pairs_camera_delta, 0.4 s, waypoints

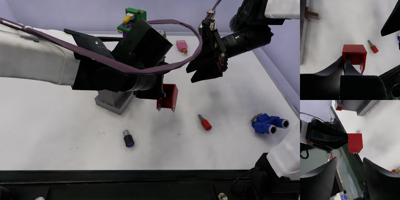R 116 -75 468, -91 31 27, 37 33 87, 59. L 26 -25 486, 39 -9 92, 92 7 -39, 4. Camera 483, 3 -65 -76

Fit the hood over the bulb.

R: position x=+0 y=+0 z=+0 rotation rx=+0.0 ry=-0.1 rz=+0.1 grip=-1 | L: position x=+0 y=-24 z=-10 rotation rx=+3.3 ry=+1.8 rz=-2.7 grip=-4
